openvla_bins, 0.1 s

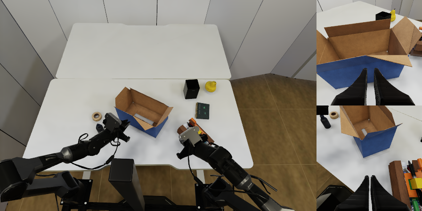R 103 150 815, -44 -11 89, 81 -49 34, 0. L -147 81 896, 52 -36 78, 79 56 -27, 8. Camera 997, 3 -54 -84

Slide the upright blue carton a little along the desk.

128 128 128 128 128 128 0 128 126 128 129 125 141 38
